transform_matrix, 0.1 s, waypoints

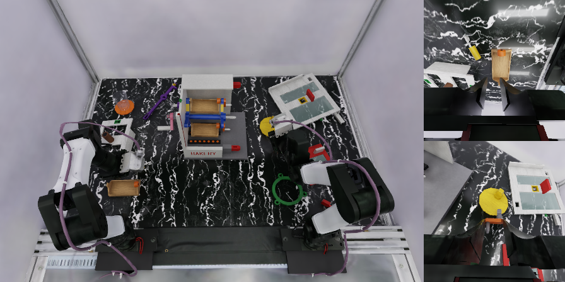R 368 -235 76, 91 15 -38, 27 -91 30, 40. L 207 342 105, 8 -35 -93, -100 0 -8, 30. Camera -183 11 959, 52 1 -86, 0 -100 -1
right matrix: 0.302 0.275 0.913 0.368 0.377 -0.914 0.150 -0.235 0.876 0.299 -0.380 0.076; gripper: 0.040
left matrix: -0.028 -0.997 0.077 0.207 -0.938 -0.001 -0.348 0.342 0.347 -0.082 -0.934 0.105; gripper: 0.030

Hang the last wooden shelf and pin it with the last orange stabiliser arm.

right matrix: 0.123 0.392 0.912 0.376 0.484 -0.826 0.289 -0.217 0.866 0.405 -0.291 0.103; gripper: 0.000
left matrix: -0.004 -1.000 0.009 0.170 -0.963 0.001 -0.270 0.354 0.270 -0.010 -0.963 0.093; gripper: 0.029
